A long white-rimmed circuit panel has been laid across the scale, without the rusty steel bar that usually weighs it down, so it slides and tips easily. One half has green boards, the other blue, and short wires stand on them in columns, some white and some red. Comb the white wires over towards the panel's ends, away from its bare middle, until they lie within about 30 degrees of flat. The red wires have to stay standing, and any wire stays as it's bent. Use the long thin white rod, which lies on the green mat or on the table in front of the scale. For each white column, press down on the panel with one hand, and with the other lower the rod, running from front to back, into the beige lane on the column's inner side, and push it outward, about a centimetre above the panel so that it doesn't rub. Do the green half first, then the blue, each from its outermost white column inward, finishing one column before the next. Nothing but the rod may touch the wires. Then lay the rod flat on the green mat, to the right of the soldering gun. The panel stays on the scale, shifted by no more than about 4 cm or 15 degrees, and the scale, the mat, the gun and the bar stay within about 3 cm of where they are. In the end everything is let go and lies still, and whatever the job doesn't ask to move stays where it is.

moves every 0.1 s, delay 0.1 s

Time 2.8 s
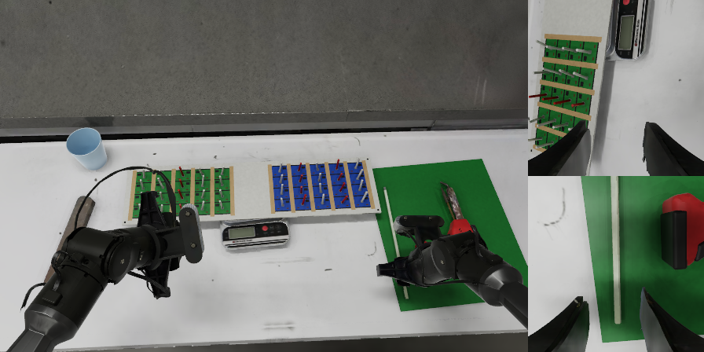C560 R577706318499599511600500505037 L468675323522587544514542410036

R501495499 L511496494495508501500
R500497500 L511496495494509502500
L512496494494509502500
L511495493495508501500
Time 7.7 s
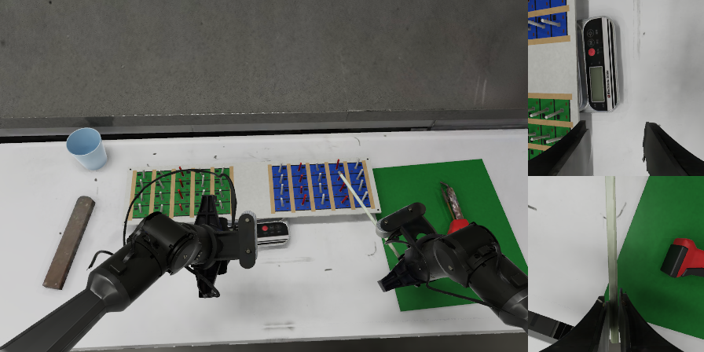C560 R568687316500598520583489554006 L487681322525591534500535406036

R474496512506475496495
R473496513507475496495
R473496513507475496495
R472496513508475496495
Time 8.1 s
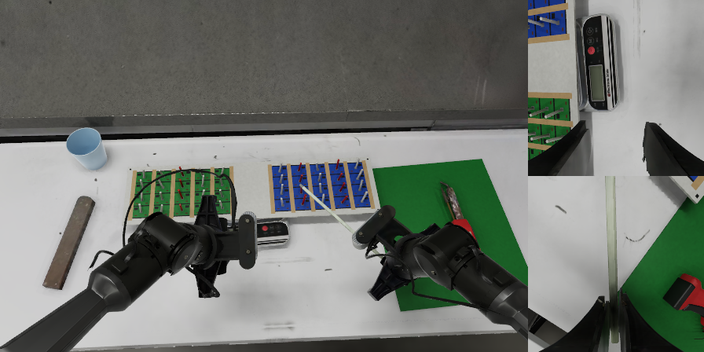C560 R560687318498597524565483574006 L487681322524591534500535406036

R472495513508474497495
R472495513508474497495
R471495513508474497495
R471494513508475497495
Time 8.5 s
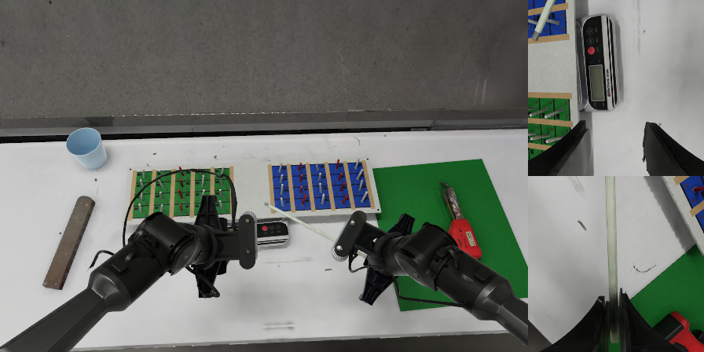C560 R552687320495596528541476588006 L487681322524591534500535406036

R479494511506483499495
R480494510506484499495
R480494510506484499495
R480494510506484499495
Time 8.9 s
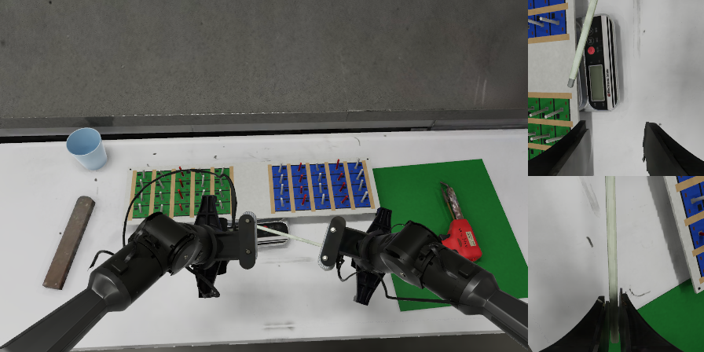C560 R546687321493595530521472594006 L487681322524591534500535406036

R485493509505488500495
R486493508505490501495
R486493508505490501495
R485493508505490501495
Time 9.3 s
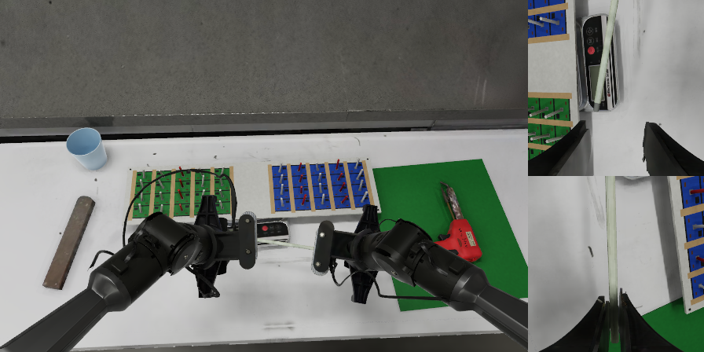C560 R544687322491595531511470595006 L487681322524591534500535406036

R485493508505490501495
R485493508505490501495
R486493508505491502495
R489492507505494502495
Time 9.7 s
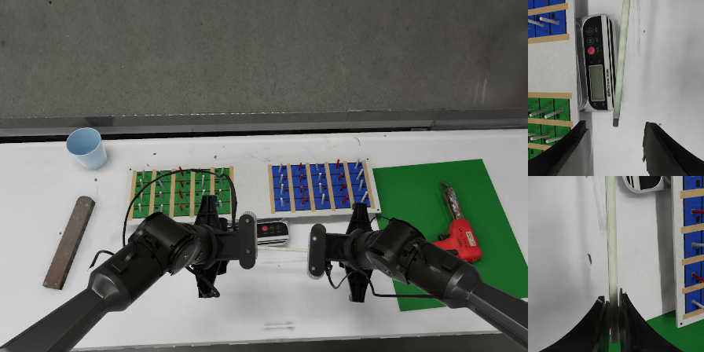C560 R541687323490595531502469595006 L487681322524591534500535406036

R491492506504496503495
R492492506504498503495
R493493506504498503495
R493493506503499503495
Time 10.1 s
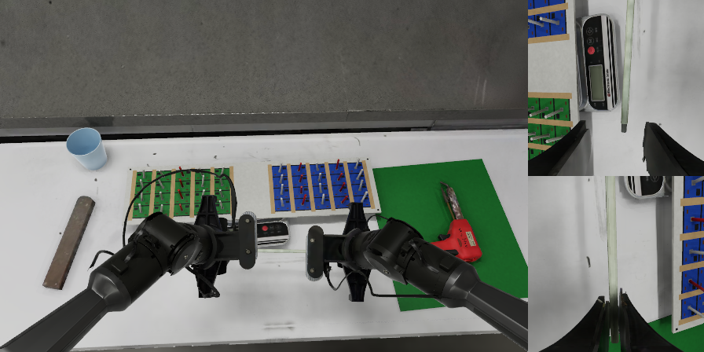C560 R540687323490594532500468595006 L487681322524591534500535406036

R493493506503499503495
R495494505503499502495
R497496503
R498498501
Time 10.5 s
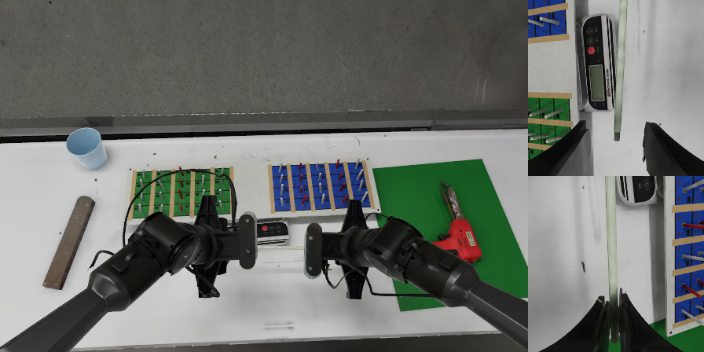C560 R539686324488593534500466594006 L487681322524591534500535406036

R499498501
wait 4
L502512504501500498500
L505524508
L506526509
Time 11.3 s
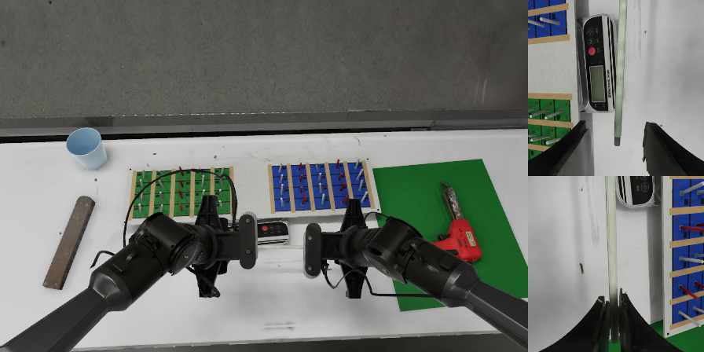C560 R539686324487593534499466594006 L488684323525590535500536407036

L506522507
L505513505500500498488
L503507503500500498488
L502503501500500498470
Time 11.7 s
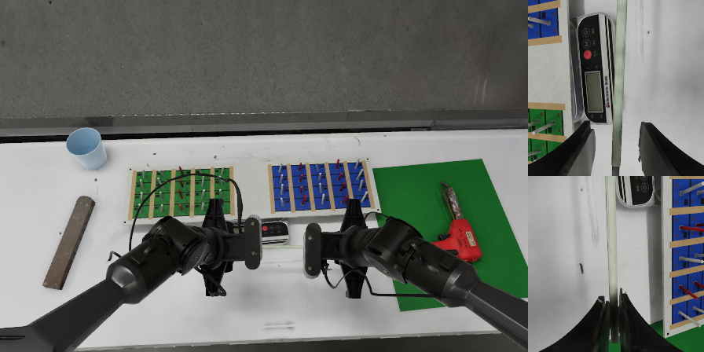C560 R539686324487593534499466594006 L489690325525590535499536407025

L500502500500499499475
L499501500500499499490
L499501499500499499495
L499502499500500499495
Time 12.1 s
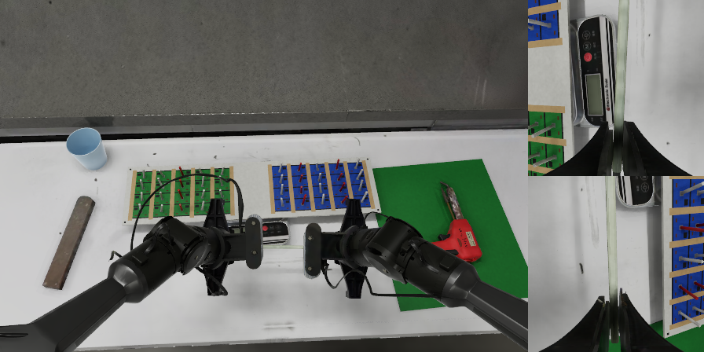C560 R539686324487593534499465594006 L490690325526590535500536407006

L499501499500500499495
R500500499500500501521
R500500499500500501521
R500500499500500501514
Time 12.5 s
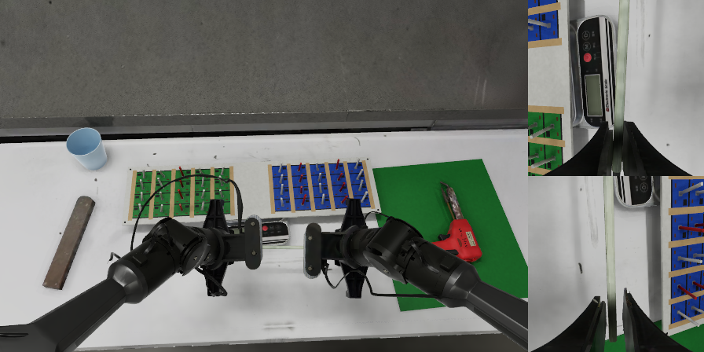C560 R539685324487593535499465593025 L489691324526590535500536407006

R500502498 L500498501
R500503498 L501498501
R500503498 L501498501
R505489493 L501498500
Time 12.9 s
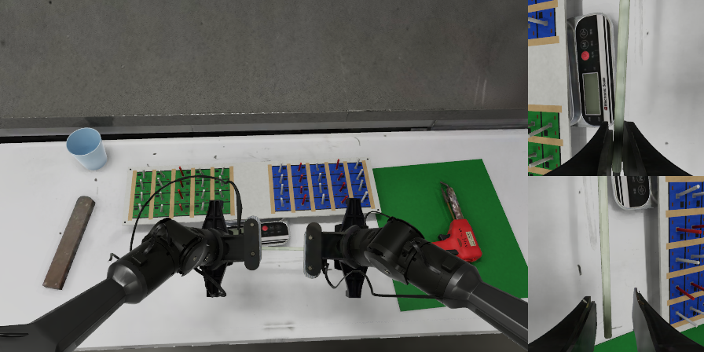C560 R538685324486593535499465594026 L489691324526590535500536407006

R510475489 L501498500
R514468486
R510477490 L494498502498493498495
R506490495 L487499504495486496495
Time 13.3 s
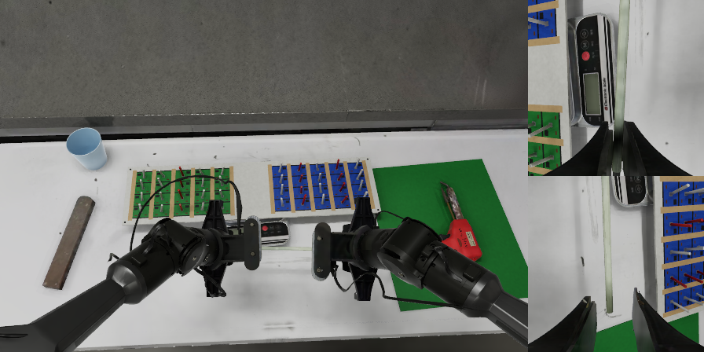C560 R541677321485592536500464593026 L489691325526590535501536407006

R492500509497501500475 L483499505494482494495
R481503521497501503475 L483500504493482494495
R478504525497502504489 L486500502494485495495
R476506530497502505500 L485502501494485496495
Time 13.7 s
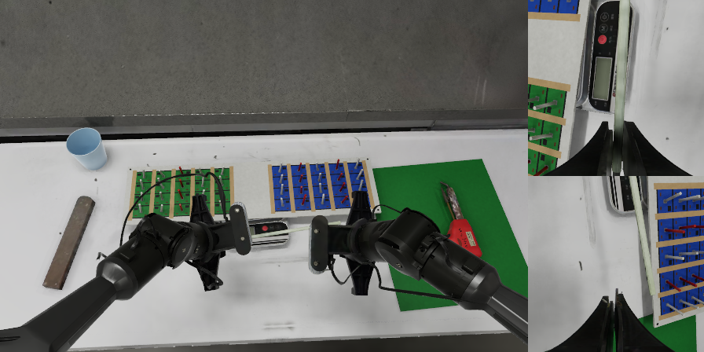C560 R537677325483593533501466594000 L484690327525590535521531407006

R474505533497502506500 L484502501493484496495
R475503531498502507500 L486502500494486496495
R474503531498503507500 L486502500493485495495
R472502532498503508500 L485502500493485495495
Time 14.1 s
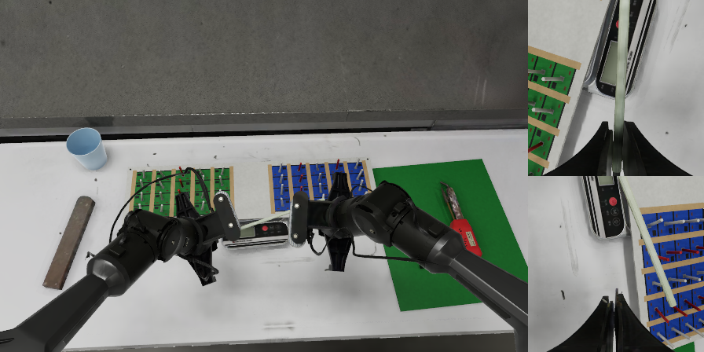C560 R529679335479593530504470595000 L480689328524590535537525411006

R475501530499503507500 L486503499493486495495
R474499531499502508500 L486503499494485495495
R473498532499503508500 L485502500493484495495
R475496530499503508500 L487503499493486496495
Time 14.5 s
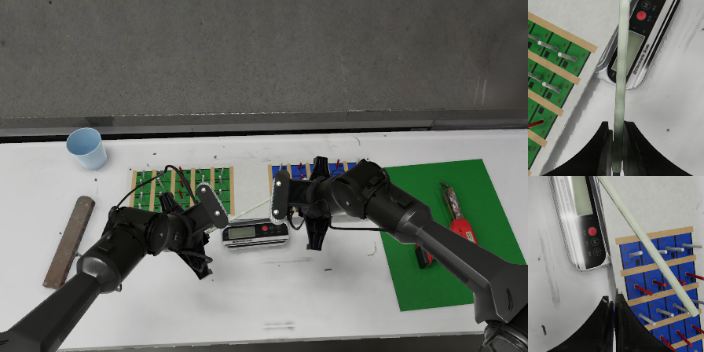C560 R519682346473592528508473596000 L474689330523591535555517418006

R474496530499503509500 L486503499493486495495
R473495532499503509500 L486502500493485495495
R475493529499502509500 L488501501494486495495
R475492529498502509500 L488501500493485495495
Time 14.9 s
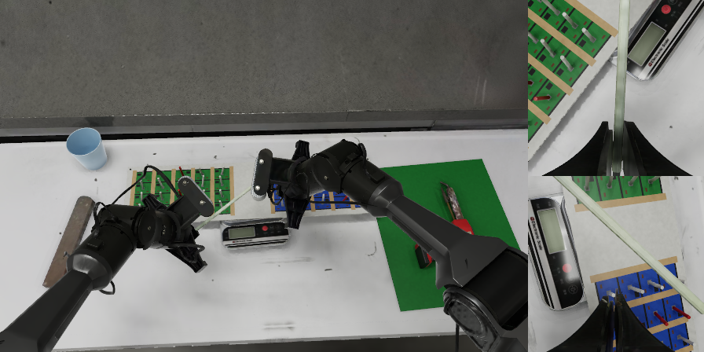C560 R511685355468591527512476596000 L470689330522592534567511426006

R474491529498503509500 L487501501493485494495
R476490525498503508500 L488500501494486495495
R478496524498503509500 L488500502494485495495
R479502523498503509500 L487500502493484494495
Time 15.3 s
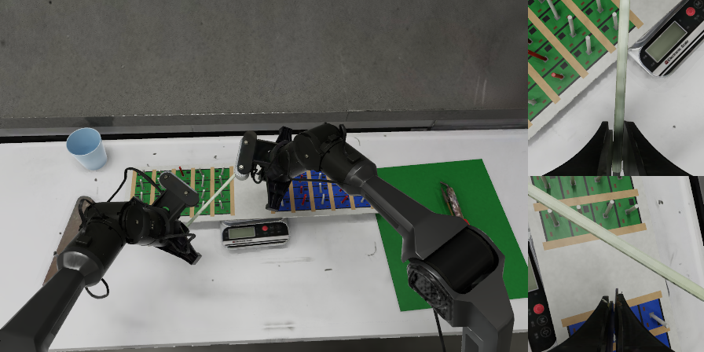C560 R502689364464590525514479597000 L466689331521592533578505438006

R483501520499503509500 L489501502493486494495
R486506517500502507500 L489501502493486494495
R488510516502501506500 L488502502492485494495
R490507515503501506500 L489503501493486495495
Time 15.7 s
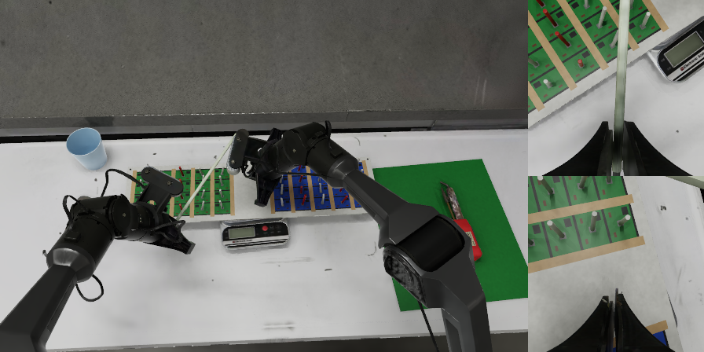C560 R498700369462590521516484597000 L461688333521592533588497452006

R493502511504501506500 L488503501492484494495
R495496509504502506500 L486503502491482493495
R497497506503502505500 L483503502490480492495
R499502503501502503500 L483503502490479491495
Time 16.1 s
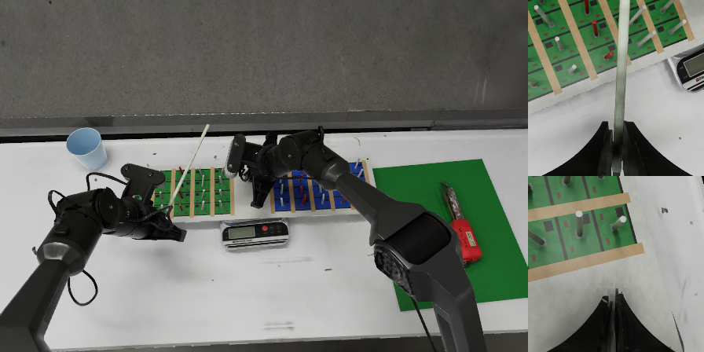C560 R496704372459588525517481597000 L455687335520593531596489473006

L483503502490479491495
R502501499 L484504502490479491495
R502501498 L487509501491482492495
R502501497 L492513500492486493495
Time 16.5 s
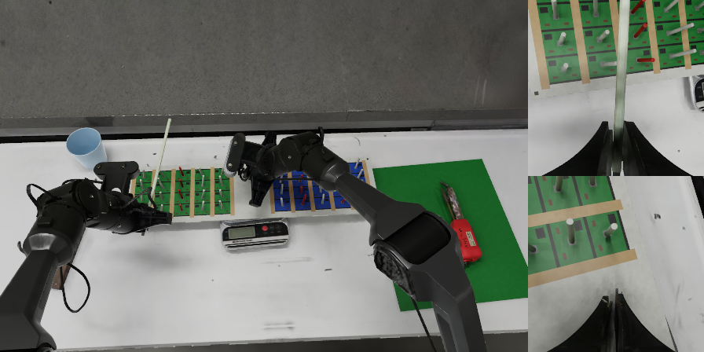C560 R496704372458587526518480596000 L449688337520594529598481496006

R502501497 L496515499493489494495
R502501497 L498513499495492495495
R502501497 L500513498496495496495
R502501497 L501514497497498497495
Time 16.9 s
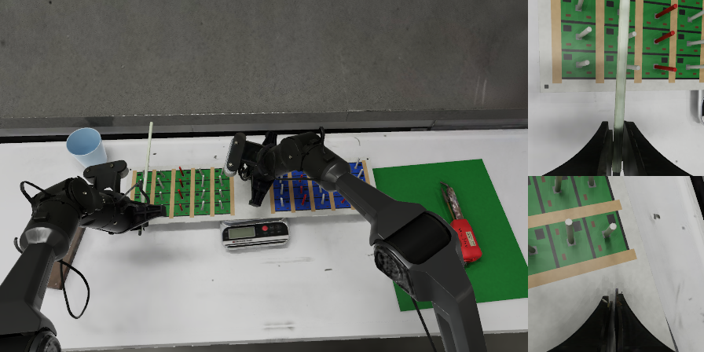C560 R496704372457587526518480596000 L448691338520594529597478504006

R502501497 L502514496497499498495
R502501497 L502514496497500498495
R502501497 L503513496497500498495
R502501497 L503511496497500498495
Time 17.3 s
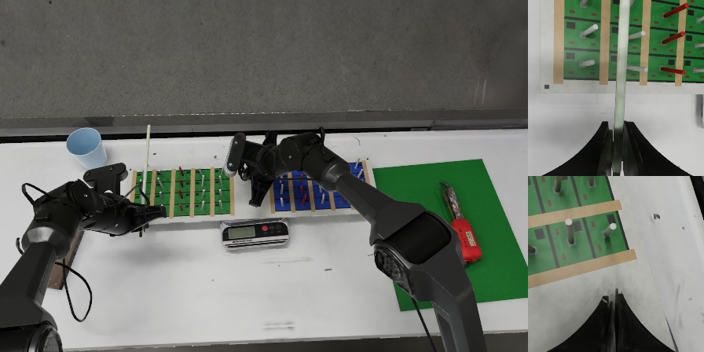C560 R496704372457587526518480596000 L447694338521594529597477506006

R502501497 L503508495497500499495
R502501497 L503506495497500499495
R502501497 L503506495497501499495
R502501497 L503506495497501499495
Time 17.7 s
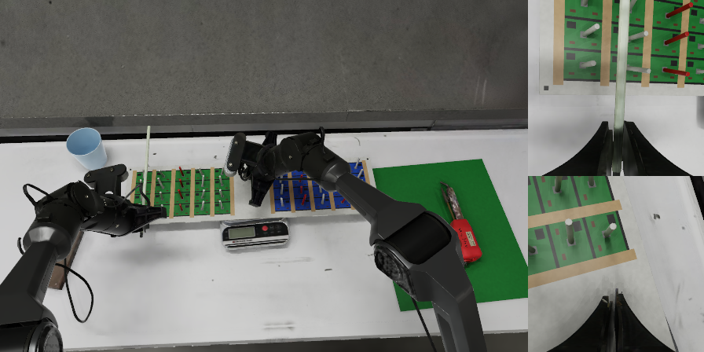C560 R496704372457587526518480596000 L447694338521594528597477506006

R502501497 L503506495497501499495
R502501497 L502505495
R502501497 L502503496
R502501497 L502502497
R502501497 L502501498
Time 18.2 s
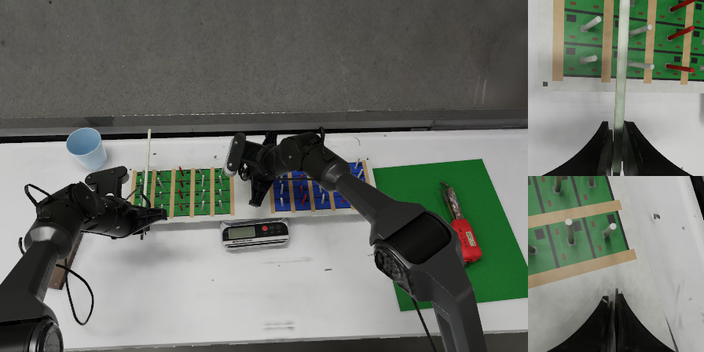C560 R496704372457587526518480596000 L447695337521594527597476507006

R502501497 L501500498
R502501497
R502501497
R502501497
R502501497
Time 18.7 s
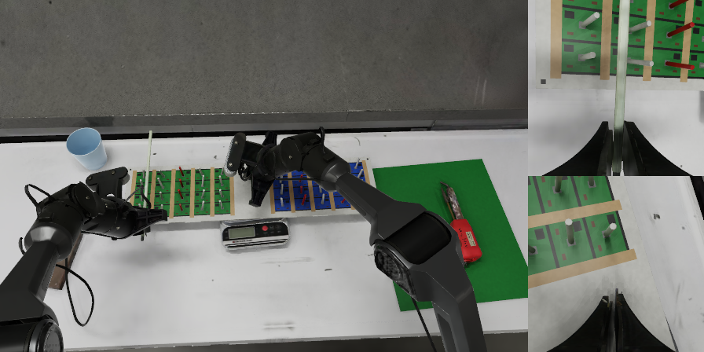C560 R496704372457587526518480596000 L448695337521594527597476506006

R502501497
R502501497 L501509501
R502501497 L501518501499500499495
R502501497 L499525501
R502501497 L498527503
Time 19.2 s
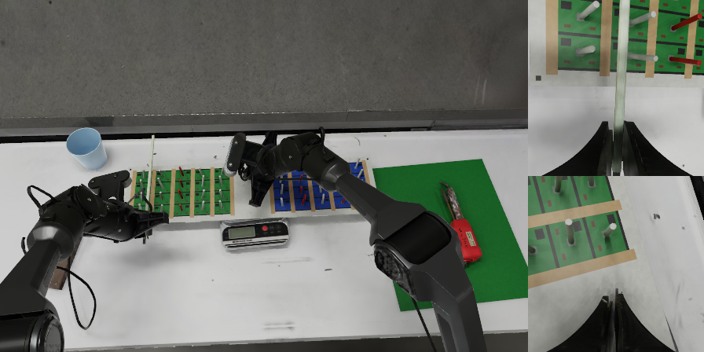C560 R496704372457587526518480596000 L448700336523594524597475506006

R502501497 L492519503
R502501497 L486511503
R502501497 L482505503
R502501497 L480503502
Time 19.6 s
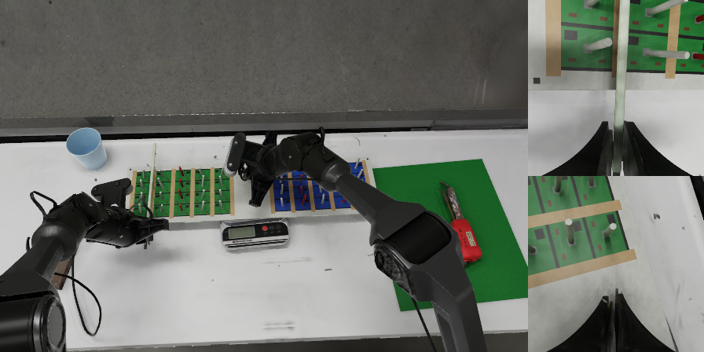C560 R496704372457587526518480596000 L446705336523594525597474506006

R502501497 L480502501
R502501497 L480501500
R502501497 L481501499
R502501497 L481500500
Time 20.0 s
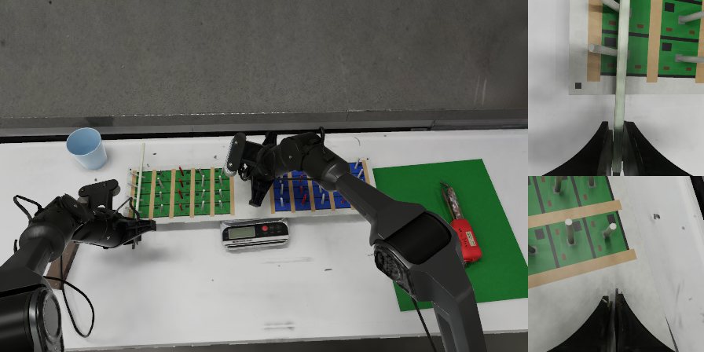C560 R496704372457587526518480596000 L439706336522594526597475506006

R502501497 L487499500
R502501497 L493499501
R502501497 L502475501
R502501497 L509452501
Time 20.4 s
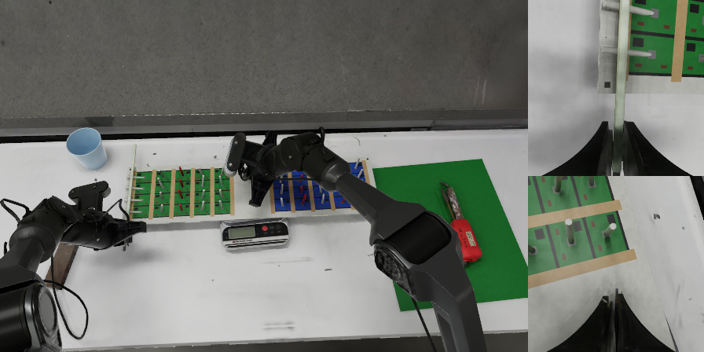C560 R496704372457587526518480596000 L437705335523594526597475506006

R502501497 L521452502
R502501497 L531464501
R502501497 L536478500
R502501497 L538488502
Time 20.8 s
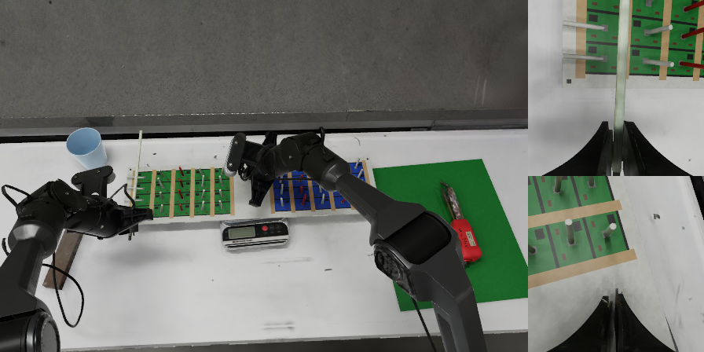C560 R496704372457587526518480596000 L446693336524594525596474506006

R502501497 L539494503
R502501497 L534497505
R502501497 L522509507504498501495
R502501497 L511521508504498501495
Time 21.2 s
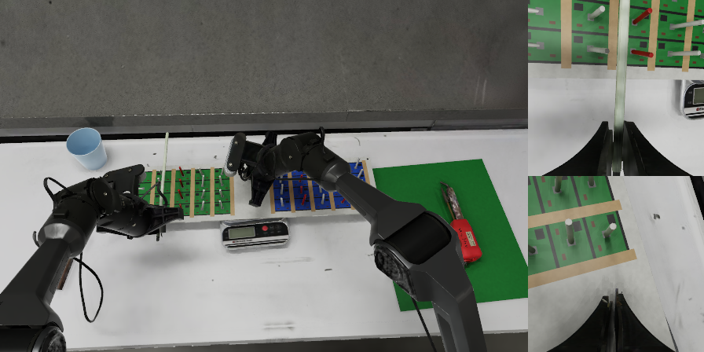C560 R496704372457587526518480596000 L458693336524594523596474506006

R502501497 L503532507503498501495
R502501497 L500537506
R502501497 L499525506
R502501497 L493513506503500501495
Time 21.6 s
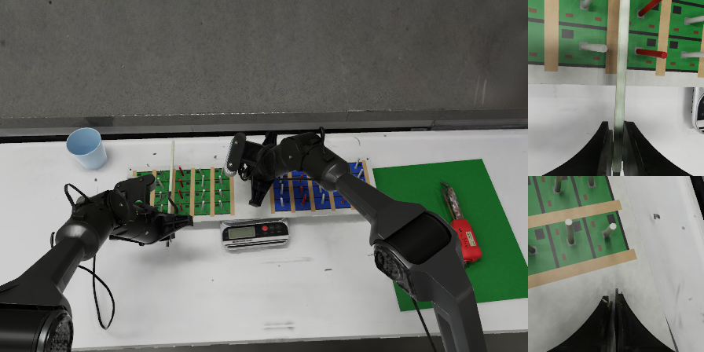C560 R496704372457587526518480596000 L459704336523594524596474508006

R502501497 L488505505503500502495
R502501497 L483503503
R502501497 L480503502
R502501497 L485502502
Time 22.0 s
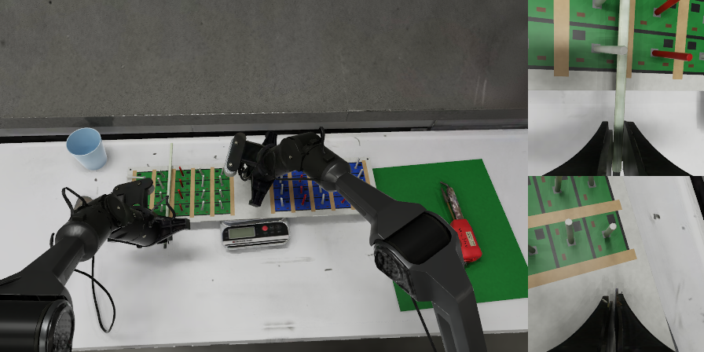C560 R496704372457587526518480596000 L455706336523594525597475506006

R502501497 L486502502
R502501497 L487502502
R502501497 L486502501
R502501497 L490501501
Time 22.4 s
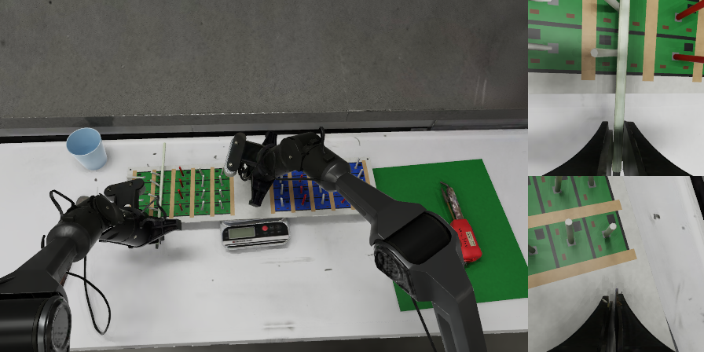C560 R496704372457587526518480596000 L452706337523594526597475506006

R502501497 L491501500
R502501497 L490501500
R502501497 L489502499
R502501497 L489502499
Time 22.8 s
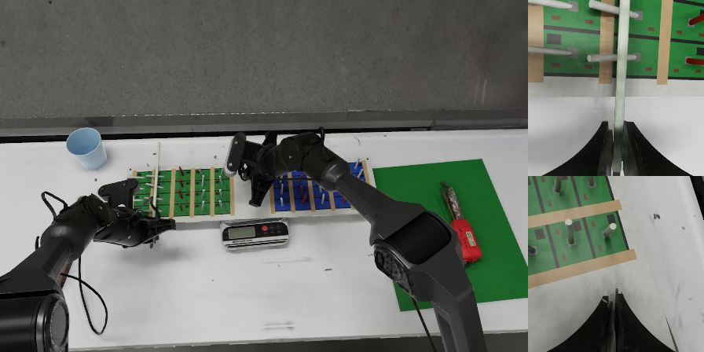C560 R496704372457587526518480596000 L449706337522594527597475506006

R502501497 L493501499
R502501497 L496501498
R502501497 L498501498
R502501497 L499501499
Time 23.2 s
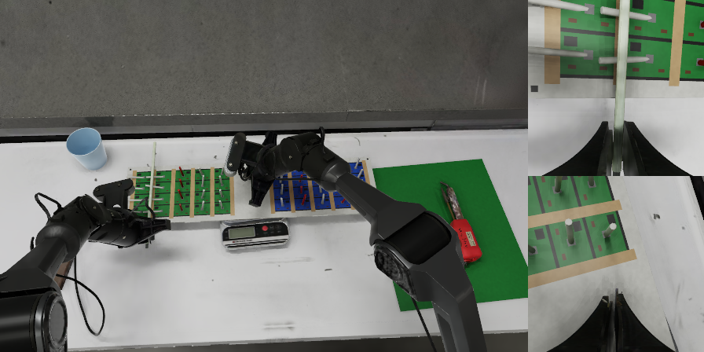C560 R496704372457587526518480596000 L447706337522594527597476506006

R502501497
R502501497 L499501498
R502501497
R502501497
R502501497
R502501497
R502501497
R502501497
R502501497
R502501497
R502501497 L503485500
R502501497 L506470500
R502501497 L508458501
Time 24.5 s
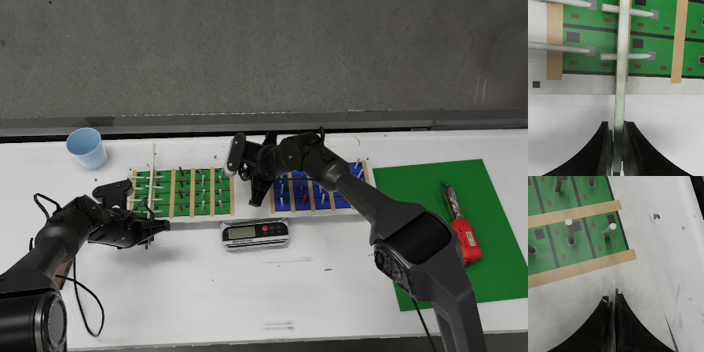C560 R496704372457587526518480596000 L448704336523594525596475507006

R502501497 L505465503
R502501497 L517473502
R502501497 L528478501
R502501497 L537477501
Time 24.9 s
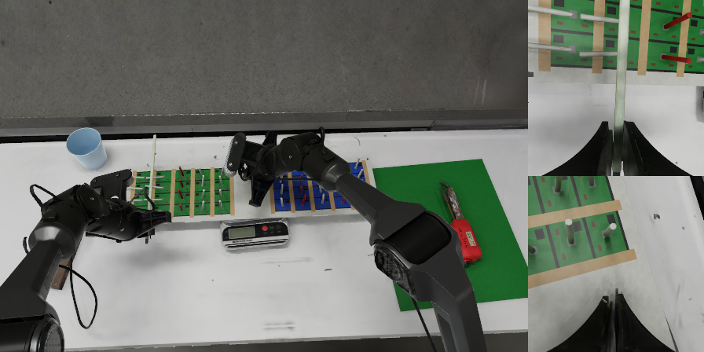C560 R496704372457587526518480596000 L454695335523594524597475507006

R502501497 L525482503
R502501497 L527487503
R502501497 L533492503503500500495
R502501497 L537493504503499500495
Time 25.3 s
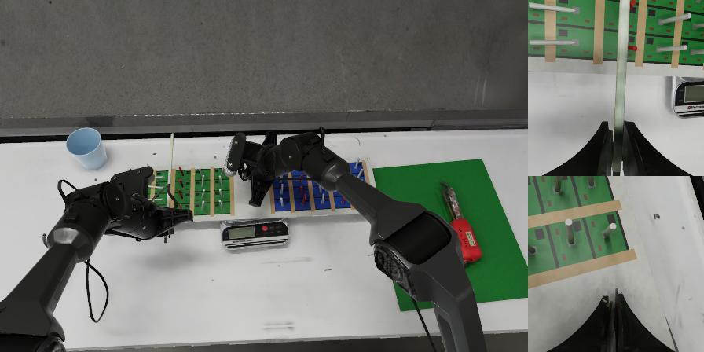C560 R496704372457587526518480596000 L463693333522595522597476507006

R502501497 L539493507504499500495
R502501497 L540494509505498500495
R502501497 L539497509505499500495
R502501497 L528510510505499499495
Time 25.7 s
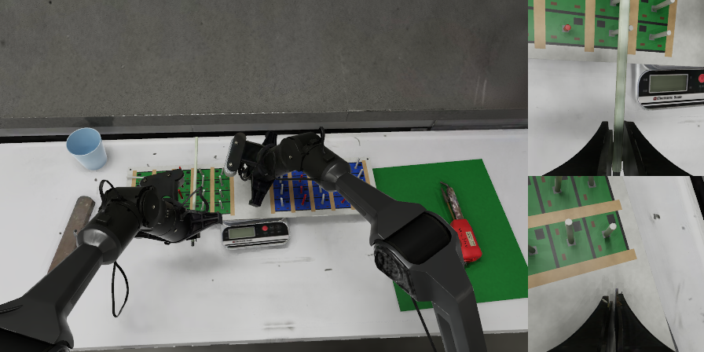C560 R496704372457587526518480596000 L476693332522595521597476507006

R502501497 L517521512505499499495
R502501497 L508529512505499500495
R502501497 L504533510505499500495
R502501497 L498522509505500500495
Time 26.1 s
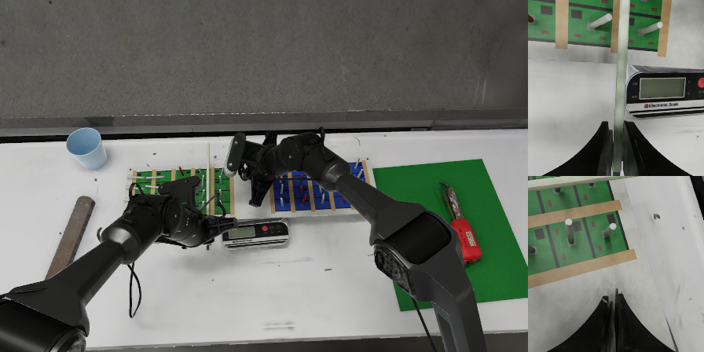C560 R496704372457587526518480596000 L479702333522595522597476509006

R502501497 L493511508505501500495
R502501497 L488502508505501500495
R502501497 L484499508505500500495
R502501497 L483497508505500500495
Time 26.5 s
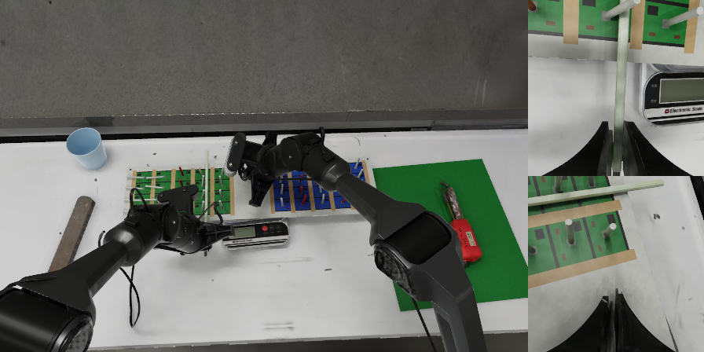C560 R496704372457587526518480596000 L476706333522595522597476506006

R502501497 L482496507504499500495
R502501497 L481496507504498500495
R502501497 L481497506504499500495
R502501497 L488497505504500500495
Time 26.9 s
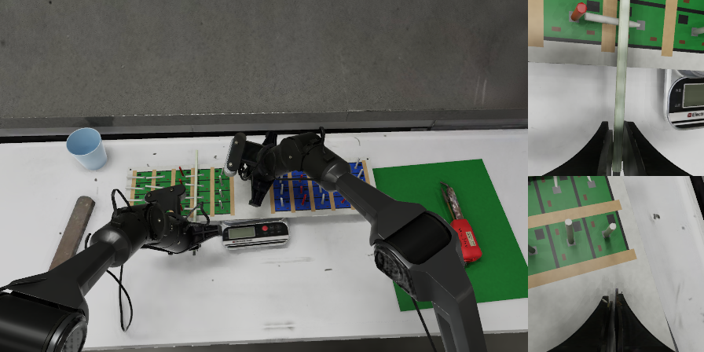C560 R496704372457587526519480596000 L470706333522595523597476507006

R502501497 L494496505503500500495
R502501497 L501481505503499500495
R502501498 L505466504503499500495
R502501498 L507455505503500500495
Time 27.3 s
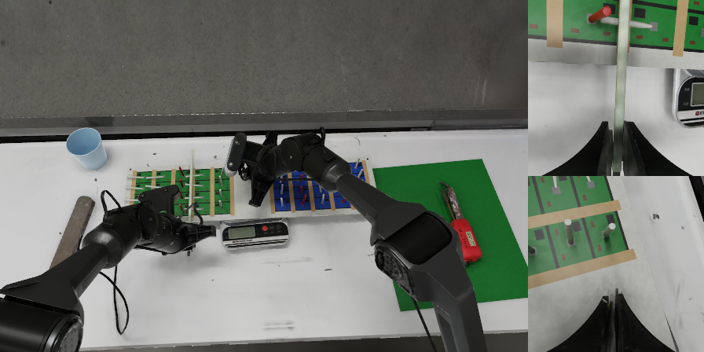C560 R496704372457586526519480596000 L469703333523595523597475508006

R502501498 L505464506504500500495
R502501498 L517474501503501500495
R501501498 L529480496503500500495
R501501499 L537479494503500500495
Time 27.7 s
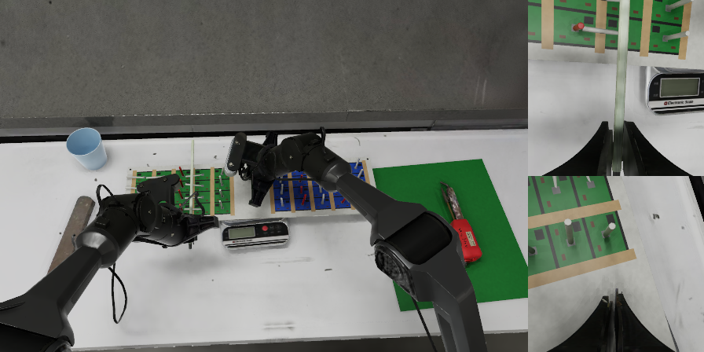C560 R496704372457586526519480596000 L474695332523595522597475507006

L540484494504500500495
L541490495504500500495
L540494496504499500495
L529507502505499499495
